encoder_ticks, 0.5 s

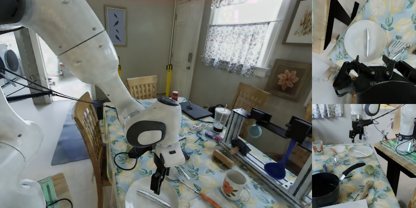R joints -31 -4 12 -153 0 151 49, 400 -134 115, 1 -1 -100, 91 40 0, 88. Camera 87 -411 626, 62 68 -40, 76 -65 7
1700,2007,2188,304,2045,3768,2606,88

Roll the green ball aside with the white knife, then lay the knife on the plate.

1704,1991,2190,303,2071,3741,2589,88
